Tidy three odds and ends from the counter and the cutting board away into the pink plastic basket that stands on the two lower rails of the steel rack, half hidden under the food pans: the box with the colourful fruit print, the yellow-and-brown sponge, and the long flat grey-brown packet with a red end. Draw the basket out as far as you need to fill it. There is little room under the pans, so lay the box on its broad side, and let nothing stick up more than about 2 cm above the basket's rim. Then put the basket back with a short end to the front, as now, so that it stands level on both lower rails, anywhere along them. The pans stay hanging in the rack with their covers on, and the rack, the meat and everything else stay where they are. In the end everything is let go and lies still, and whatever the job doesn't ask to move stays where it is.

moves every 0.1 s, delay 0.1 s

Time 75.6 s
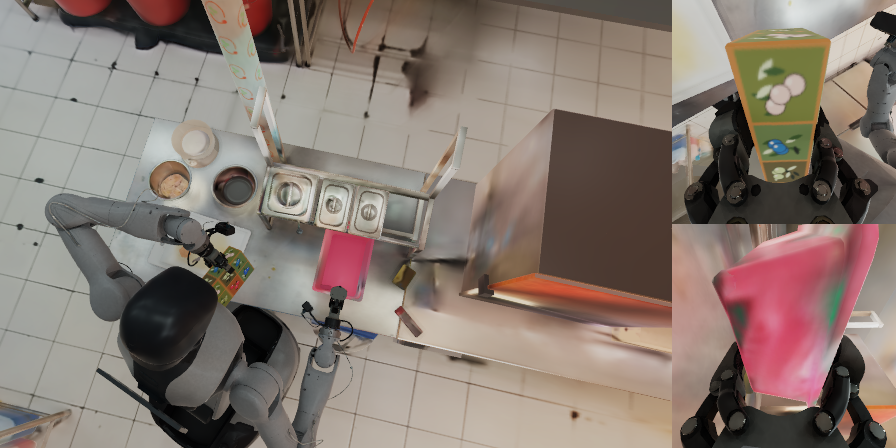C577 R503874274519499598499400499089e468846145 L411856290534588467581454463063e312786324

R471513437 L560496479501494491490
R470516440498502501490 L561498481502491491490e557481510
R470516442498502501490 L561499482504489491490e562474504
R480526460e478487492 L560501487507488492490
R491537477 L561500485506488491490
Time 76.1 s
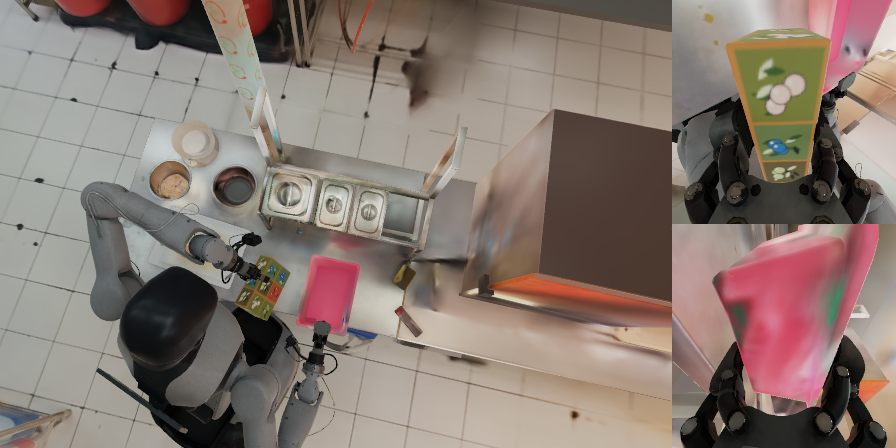C577 R489882247520500598500400500089e454831133 L443855283554582481578443475063e340779330

R498529491 L558500484505489492490e566485488
R500518498 L554501485504489492490e563483481
R500508500501500500514e488511504 L539500492505492494490
R500503500501500500513e486508503 L525500494503495497490
R503501499500502500511 L514497496501498498490
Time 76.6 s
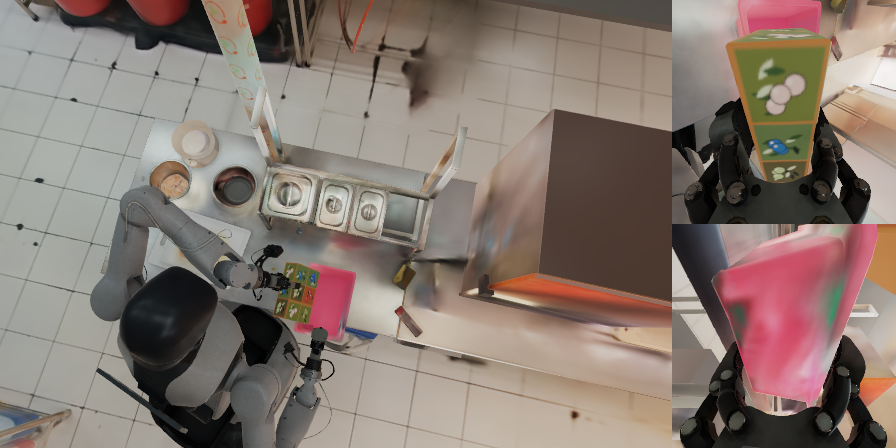C577 R488891244520500598500400500100e451835134 L466856279564576497575436484063e365775326

R502501499 L506497497e505493495
L502497499e501492496
L501497501
L502497500
L502497499
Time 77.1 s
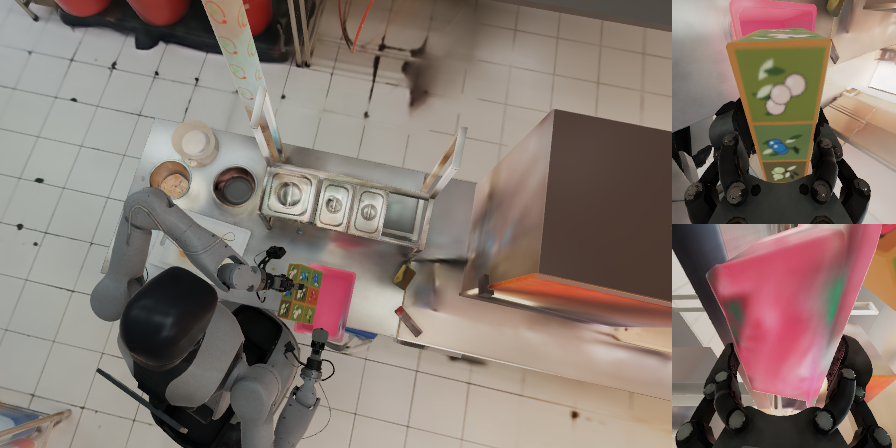C577 R489891244521501598500400500101e449836134 L467856278565576497575436484063e368774324

L501498500
hold
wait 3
R497500488 L510503499
R494500476 L519505497
R502497461499502504500 L533510494
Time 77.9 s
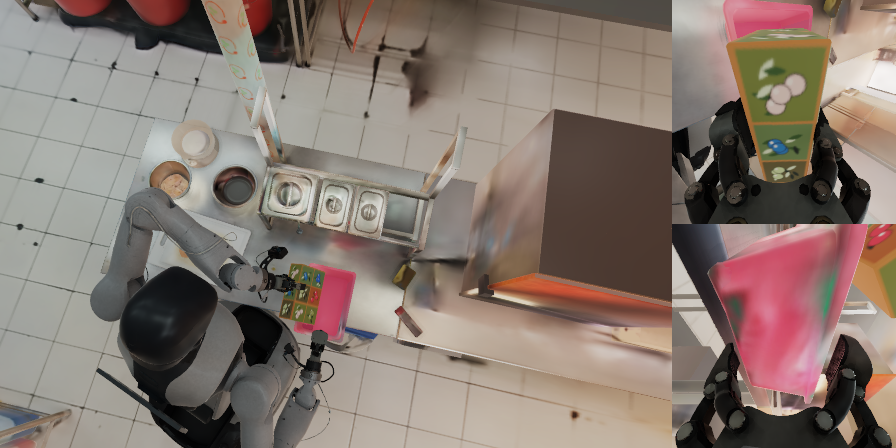C577 R488891240521500598500400500101e449832133 L471856278565576498574435484063e372775322

R511492451499505508500e490466489 L543514491e539504478
R529483461497508515500e493462489 L543521492e540507476
R549474473497514520500 L537528495
R553467483498513520500 L521534497
R551469485498512521500e495469496 L506536497
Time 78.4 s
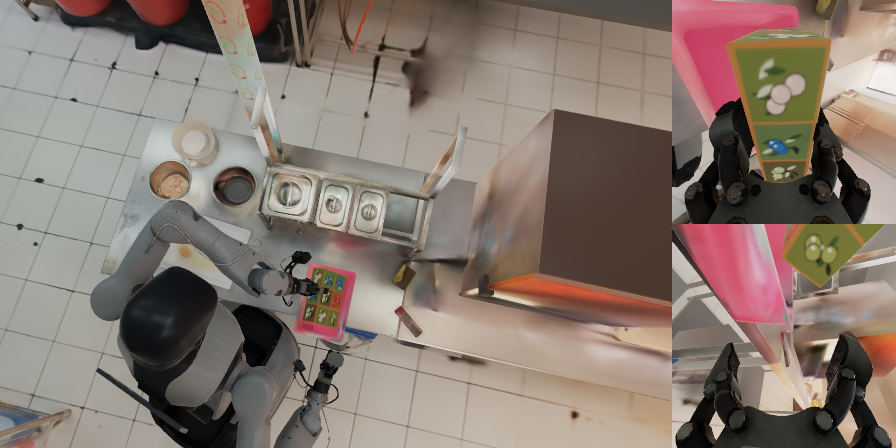C577 R507881223539512591530405500101e448816128 L490867275566575498574435484063e387780315

R548473492498512521500e487483499 L499535499
R551473495499514520500 L499533499
R547479507499513521500 L499525499
R543485518499513520500e509520501 L499518498
R538491533500512520496e517540505 L500509499500500500514
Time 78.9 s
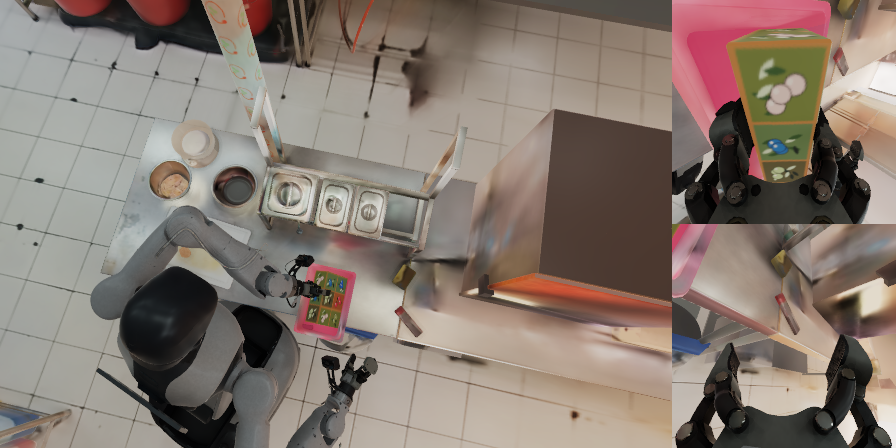C577 R532873223550537578567426492101e453812129 L490880275565576498574435484063e392787314

R539490542502513519500 L499505499500500500512
R534497555502512520494 L500502499500500500509e503496496
R529502563502511520500e572535527 L499503499e503495496
R527506567502511519494e578526538 L492494501
R528506567502511519500 L485486503
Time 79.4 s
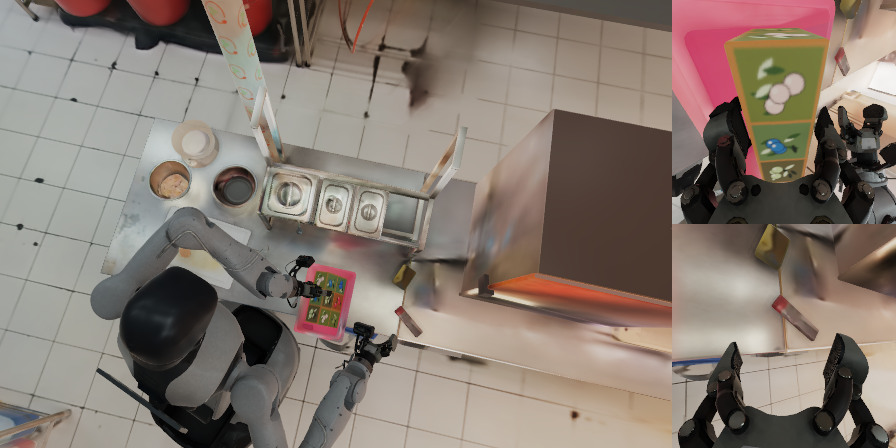C577 R549876246551558564585458470093e477823140 L489880275566575498574435484073e392786313

R527507567500510519494 L482483502501500505500
R529507565499511519500 L480486501502500509500
R522506557499507516495 L483492498503500513500
R524499536498506507500 L491498499502500509500
R527502533496508508500 L494499496502500509500
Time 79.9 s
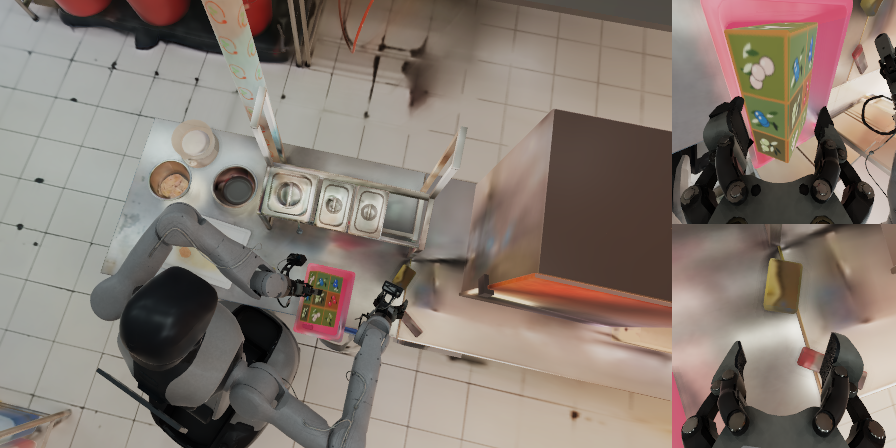C577 R560881274540572557587489453085e510809170 L481875275554584500583447483073e389779313

R517506527497506508500 L493502498502500508500
R517513533497503505500 L494499496503500509500
R520525537499505509500 L487502497504500516500
R518524531499503505500 L491510495503500513500
R511521518 L496520497502500509500
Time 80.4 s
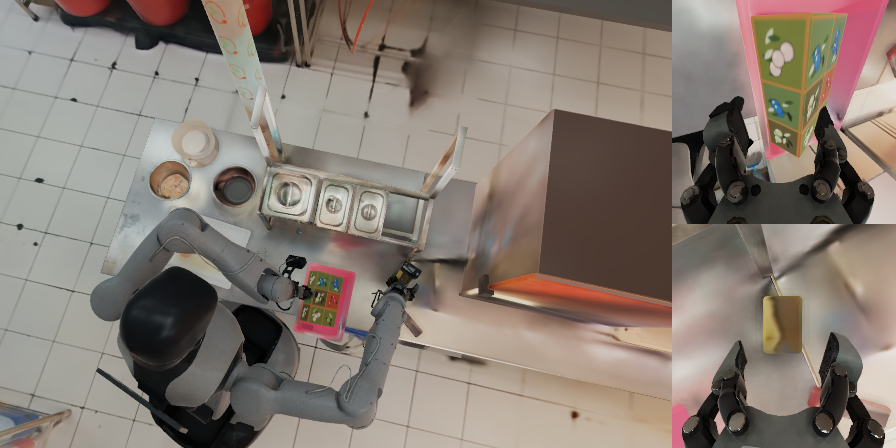C577 R569889290533579552583501444085e517796195 L476876274535594504592466481073e393778308

R504513507 L495526498501500506500
R501504503 L498524498e507521502
L498521499e504522505
R502499501 L498517497
R502499501 L499509499
